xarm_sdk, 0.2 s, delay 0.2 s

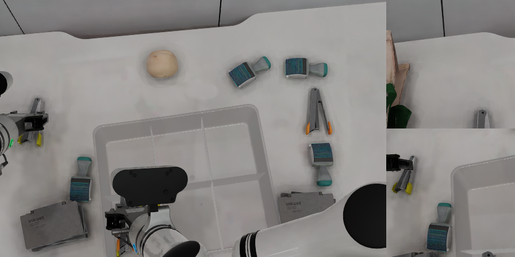R 322 148 77, 42 30 -85, 6 -95 -31, 18. L 515 322 44, 50 -5 -86, -10 -100 0, 43. Camera 162 54 939, 32 -3 -95, -10 -99 0
right.set_servo_cartesian([321.8, 148.2, 76.6, -160.2, -24.9, -5.0])
right.set_gripper_position(243)
left.set_servo_cartesian([515.4, 322.2, 44.4, -180.0, -30.4, -5.6])
left.set_gripper_position(577)

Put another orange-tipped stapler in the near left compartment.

right.set_servo_cartesian([322.0, 147.7, 60.4, -159.6, -25.3, -5.3])
right.set_gripper_position(412)
left.set_servo_cartesian([525.2, 316.0, 21.2, -178.7, -32.9, -6.5])
left.set_gripper_position(591)
